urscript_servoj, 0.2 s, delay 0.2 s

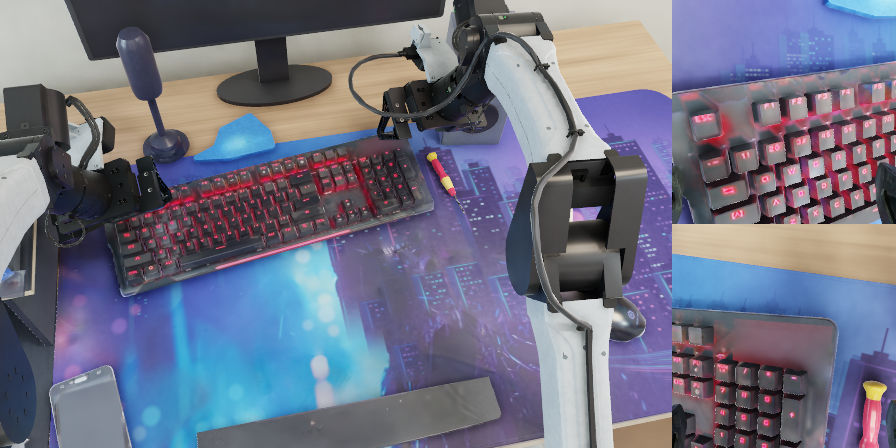R joints -6 145 139 -63 -23 -12, 572 -220 98, 37 36 -86, 24 -93 -28, 98. L joints 0 124 99 -39 17 -7, 519 177 84, 42 -30 -85, -3 -95 32, 98. Camera -15 4 751, 56 -11 -82, -19 -98 0
servoj([-0.0968, 2.5269, 2.4232, -1.0989, -0.4059, -0.2099]) # right
rq_move(1) # right
servoj([-0.0076, 2.1567, 1.7254, -0.6751, 0.3000, -0.1212]) # left
rq_move(1) # left

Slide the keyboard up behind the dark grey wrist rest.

servoj([-0.0825, 2.5379, 2.3821, -1.0882, -0.4481, -0.2046]) # right
rq_move(0) # left
